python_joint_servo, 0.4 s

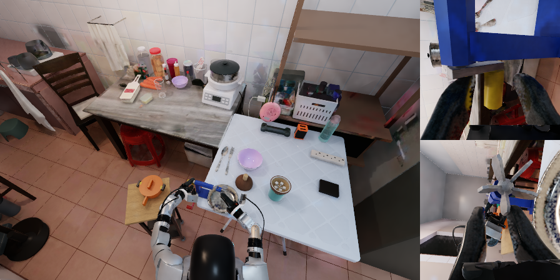R joints -13 -6 -7 10 91 48 6, 344 -34 121, 73 68 6, 10 -1 -100, 22. L joints -36 32 -15 40 53 -29 -14, 432 125 79, 81 -47 -36, -35 12 -93, 41. Camera -66 -7 1034, 65 4 -76, 4 -100 -2
right.servo_j([-0.235, -0.100, -0.121, 0.166, 1.594, 0.840, 0.111])
right.gripper.move(0.022)
left.servo_j([-0.625, 0.551, -0.257, 0.693, 0.933, -0.499, -0.241])
left.gripper.move(0.041)

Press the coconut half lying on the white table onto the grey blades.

right.servo_j([-0.128, -0.228, -0.224, -0.085, 1.746, 0.904, -0.182])
right.gripper.move(0.024)
left.servo_j([-0.393, 0.658, -0.099, 0.300, 0.684, -0.450, -0.530])
left.gripper.move(0.046)
